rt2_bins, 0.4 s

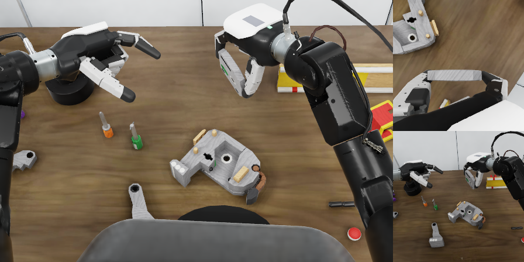R 583 -26 115, -2 33 -94, 85 51 16, 78, tips -5 89 187, -4 186 182, -14 122 115, -33 124 111, -52 127 109. L 533 129 181, -37 -89 -26, 93 -34 -15, 90, tips 9 84 185, 8 193 179, 17 123 114, 36 124 110, 55 127 108. Camera -5 -6 864, 52 5 -85, 0 -100 -6

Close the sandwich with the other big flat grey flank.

0 111 129 129 113 87 168 113 128 128 128 128 128 128 128 128 128 128 128 128 128 128 128 128 128 128 128 128 128 21 128 128 128 128 128 128 128 128 128 128 128 128 128 128 128
